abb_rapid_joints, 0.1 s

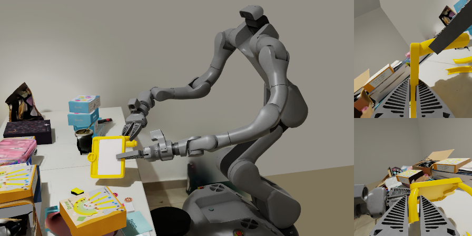R joints -33 -9 -13 -83 9 -27 45, 661 71 180, 51 82 -26, 80 -57 -20, 29. L joints 37 39 38 -81 -5 -6 5, 714 145 128, 91 -38 -18, -41 -71 -58, 13. Base. Camera 1014 1696 881, -32 -88 -34, -94 34 0
T_ROB_R: MoveAbsJ [-32.8,-9.0,-13.0,-82.8,9.4,-26.6,45.4], vmax, fine, tool0;
T_ROB_R: g_MoveTo 29.1;
T_ROB_L: MoveAbsJ [36.8,39.4,38.4,-81.5,-5.3,-6.0,5.4], vmax, fine, tool0;
T_ROB_L: g_MoveTo 13.3;
Set_base [0.0,0.0,0.0];

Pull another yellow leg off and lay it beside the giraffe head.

T_ROB_R: MoveAbsJ [-35.8,-10.6,-12.0,-85.8,9.1,-27.6,44.8], vmax, fine, tool0;
T_ROB_R: g_MoveTo 11.6;
T_ROB_L: MoveAbsJ [37.0,39.3,38.1,-81.7,-5.3,-5.5,6.3], vmax, fine, tool0;
T_ROB_L: g_MoveTo 0.0;
